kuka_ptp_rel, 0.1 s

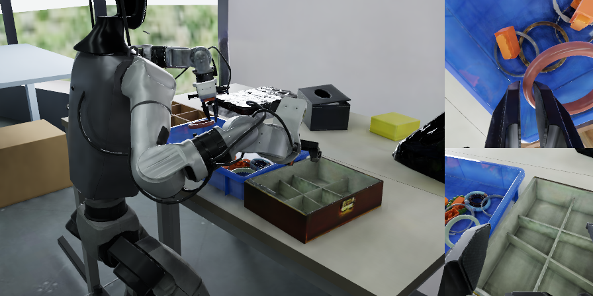R joints 23 -46 -49 -24 41 40 52, 226 -289 133, 82 38 -44, 41 -91 -3, 82. L joints -77 51 -63 9 3 6 -79, 320 91 85, 7 -19 -98, -80 57 -17, 9. Camera -386 -800 454, 59 71 -37, 77 -64 0

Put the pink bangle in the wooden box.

L: PTP_REL {A1 -1.05, A2 -0.35, A3 -0.03, A4 0.29, A5 0.07, A6 0.45, A7 -1.47}
L: GRIP(0.0)
